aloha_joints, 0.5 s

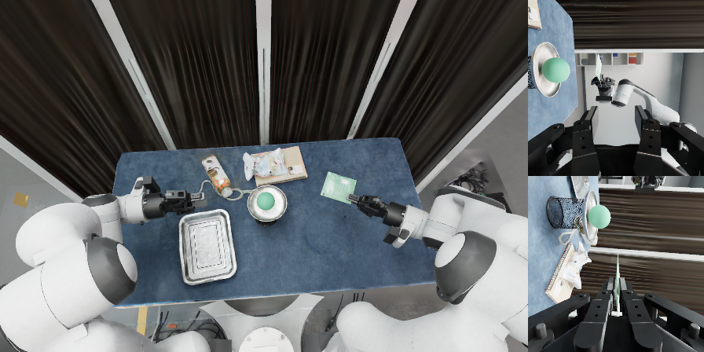R joints -65 16 25 -144 75 96 64, 440 -295 207, 49 87 -8, -1 10 99, 5. L joints 21 12 4 -138 -72 78 16, 433 175 279, 7 -100 0, 1 0 100, 42. Camera 50 -4 1171, 45 -1 -89, -5 -100 -1
[0.369, 0.203, 0.075, -2.402, -1.259, 1.370, 0.277, 0.50, -1.127, 0.280, 0.429, -2.510, 1.316, 1.681, 1.118, 0.06]

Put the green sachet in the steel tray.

[0.369, 0.203, 0.075, -2.403, -1.259, 1.370, 0.277, 0.50, -0.867, 0.174, 0.731, -2.543, 1.552, 1.734, 1.236, 0.00]
